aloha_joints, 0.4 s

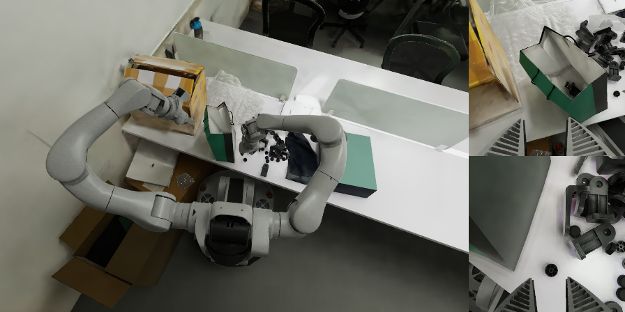R joints 34 -26 -130 -108 162 -30 -44, 464 -39 113, 17 7 -98, 39 -92 0, 34. L joints -94 57 157 -116 -136 65 12, 463 238 388, 42 -18 -89, -49 -87 -6, 45. Camera -178 -13 1317, 45 3 -89, 9 -100 2
[-1.637, 0.995, 2.732, -2.029, -2.370, 1.127, 0.212, 0.37, 0.591, -0.462, -2.266, -1.889, 2.821, -0.526, -0.770, 0.28]

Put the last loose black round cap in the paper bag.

[-1.637, 0.995, 2.732, -2.029, -2.370, 1.127, 0.212, 0.38, 0.509, -0.434, -2.290, -1.866, 2.770, -0.465, -0.752, 0.29]
